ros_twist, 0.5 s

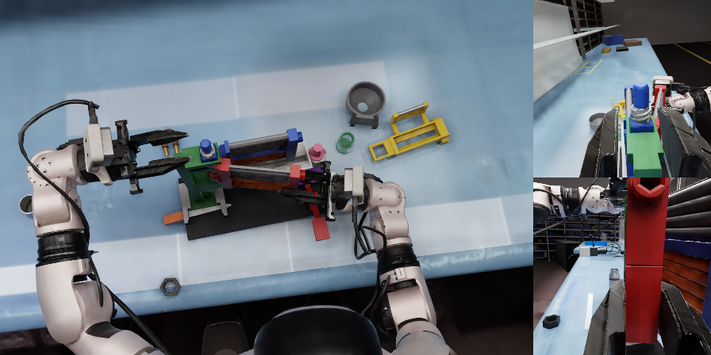R 299 -16 158, 17 94 29, 98 -18 1, 19. L 331 132 281, 8 -100 0, -100 -8 -1, 29. Camera 86 37 952, 28 -3 -96, -10 -100 0

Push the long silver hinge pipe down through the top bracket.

right_twist: {linear: {x: -0.001, y: 0.000, z: 0.002}, angular: {x: 0.00, y: 0.00, z: -0.01}}
right_gripper: {position: 0.034}
left_twist: {linear: {x: 0.000, y: 0.000, z: 0.000}, angular: {x: 0.00, y: 0.00, z: 0.00}}
left_gripper: {position: 0.030}
